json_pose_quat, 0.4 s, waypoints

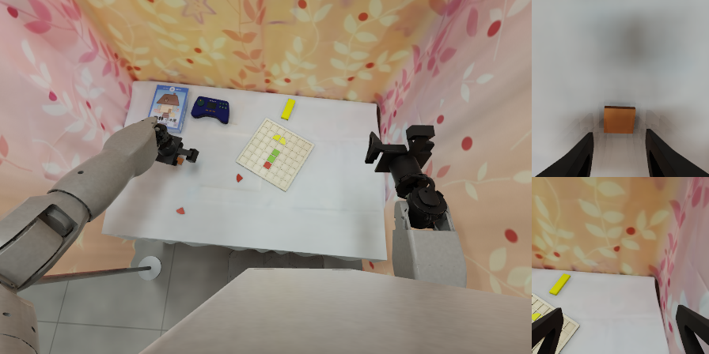R 442 -248 351, 92 -1 -38, -1 -100 0, 89. L 499 393 26, -2 0 -100, -97 25 2, 40. Base. Head 0 74. Camera 159 59 942, 28 0 -96, 1 -100 0
{"right": {"position": [0.442, -0.248, 0.351], "rotation": [0.002, 0.831, -0.002, 0.556], "gripper": 0.089}, "left": {"position": [0.499, 0.393, 0.026], "rotation": [0.005, 0.610, -0.792, -0.007], "gripper": 0.040}, "base": [0.000, 0.000, 0.000], "head": [0.000, 1.287]}

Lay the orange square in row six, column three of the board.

{"right": {"position": [0.442, -0.248, 0.350], "rotation": [0.003, 0.830, -0.003, 0.557]}, "left": {"position": [0.501, 0.393, 0.027], "rotation": [0.004, 0.611, -0.792, -0.010], "gripper": 0.042}, "head": [0.000, 1.274]}
